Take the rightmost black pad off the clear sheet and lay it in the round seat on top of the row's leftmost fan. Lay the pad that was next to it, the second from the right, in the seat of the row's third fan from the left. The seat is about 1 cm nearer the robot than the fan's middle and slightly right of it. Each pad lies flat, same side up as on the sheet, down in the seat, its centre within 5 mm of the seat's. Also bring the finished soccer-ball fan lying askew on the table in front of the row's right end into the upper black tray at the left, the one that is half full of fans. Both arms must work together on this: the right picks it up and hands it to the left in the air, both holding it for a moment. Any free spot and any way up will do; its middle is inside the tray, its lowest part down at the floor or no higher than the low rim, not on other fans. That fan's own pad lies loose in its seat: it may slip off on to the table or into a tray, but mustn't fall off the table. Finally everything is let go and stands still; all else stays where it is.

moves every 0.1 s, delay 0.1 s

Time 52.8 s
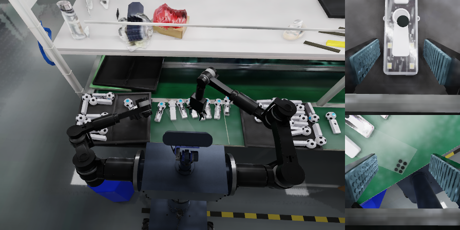C560 R535781408500600499580499440068 L429804430463579550580499560063

L501486499500500500508
L501486499
L501486499
L501486499
L501486498
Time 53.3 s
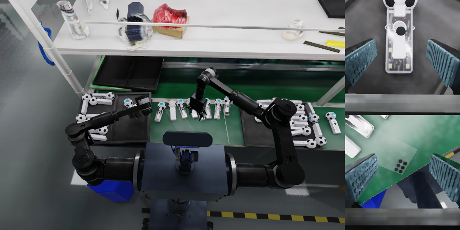C560 R535781408500600499580499440068 L430797430463579550579499561066

L501489499
L501495500
hold
hold
hold
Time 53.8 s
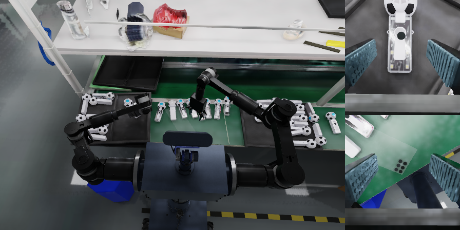C560 R535781408500600499580499440068 L430794429463579550579499561066

hold
hold
hold
hold
hold
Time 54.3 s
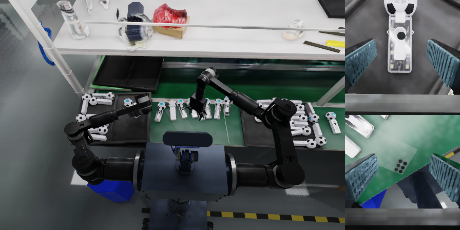C560 R535781408500600499580499440068 L430794429463579550579499561066

hold
hold
hold
hold
hold
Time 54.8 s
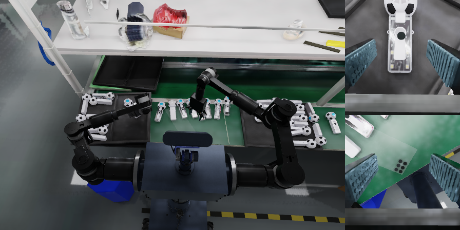C560 R535781408500600499580499440068 L430794429463579549579499561066

done
